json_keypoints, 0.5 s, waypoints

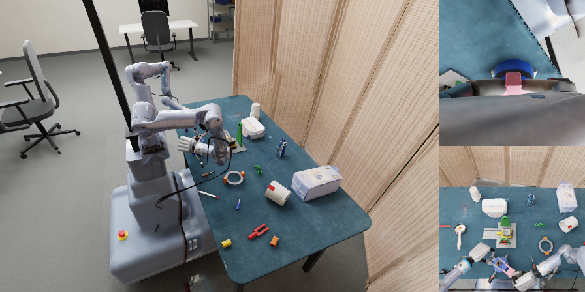R 182 -36 99, 27 39 -88, -82 57 -1, 15, tips -6 111 103, -24 130 132, -28 82 82, -48 88 81, -64 89 70. L 277 112 72, -26 -43 -87, 85 -53 0, 20, tips -17 108 103, -2 127 134, 8 89 66, 27 85 67, 45 85 61. Camera 66 -923 873, 24 73 -65, 95 -32 -1
{"right": {"points": [149.5, -82.7, 204.6, 196.8, -46.2, 99.1, 168.0, -26.2, 98.9], "thumb": [-5.8, 111.3, 103.3], "index": [-24.1, 129.6, 132.5], "middle": [-28.0, 81.9, 82.0], "ring": [-47.9, 87.6, 81.0], "little": [-64.2, 89.4, 69.9]}, "left": {"points": [308.9, 163.2, 176.0, 294.1, 101.6, 72.2, 260.4, 122.9, 72.0], "thumb": [-17.2, 108.4, 103.4], "index": [-2.1, 127.3, 133.9], "middle": [8.2, 88.7, 66.3], "ring": [27.2, 85.4, 67.3], "little": [45.0, 84.7, 60.8]}}

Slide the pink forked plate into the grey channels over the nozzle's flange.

{"right": {"points": [161.4, -85.9, 202.0, 194.5, -39.3, 96.0, 178.2, -27.9, 97.8], "thumb": [-5.9, 111.2, 103.6], "index": [-24.1, 128.9, 132.3]}, "left": {"points": [308.9, 163.3, 176.0, 285.8, 107.0, 72.1, 268.8, 117.6, 72.1], "thumb": [-17.3, 108.3, 103.6], "index": [-2.1, 127.4, 133.9]}}
